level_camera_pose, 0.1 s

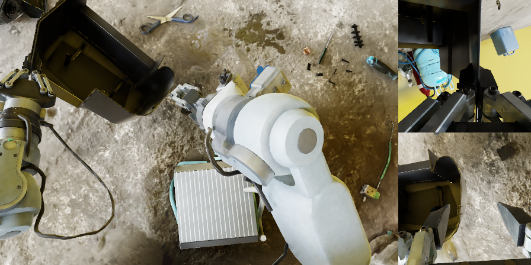R 30 588 142, -33 89 31, 68 46 -57, 59. L -251 564 233, -8 38 92, -93 -35 7, 3. Camera 878, 11 98 15, 99 -11 0
R508647286467589531568546443059 L437641308492538592407465507003

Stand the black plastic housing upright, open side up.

R507647287466589531567546442059 L437640308494536593407464508000
